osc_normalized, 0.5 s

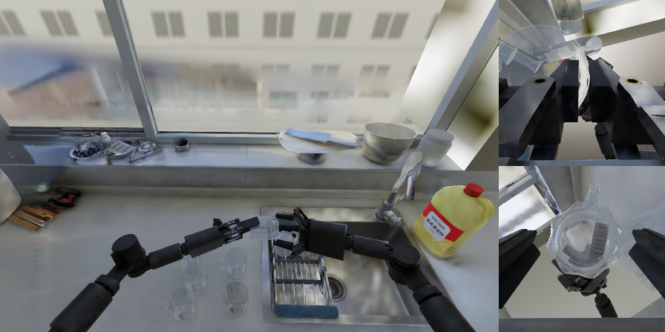R 567 -88 188, 40 88 -24, -55 3 -83, 75. L 566 -17 216, 36 -93 7, -25 -2 97, 7. Base. Camera 116 0 805, 78 -1 -63, 0 -100 0

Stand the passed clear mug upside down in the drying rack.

[0.006, 0.057, 0.001, 0.000, 0.000, 0.000, -1.00, 0.000, 0.000, 0.000, 0.000, 0.000, 0.000, 1.00, 0.000, 0.000, 0.000]
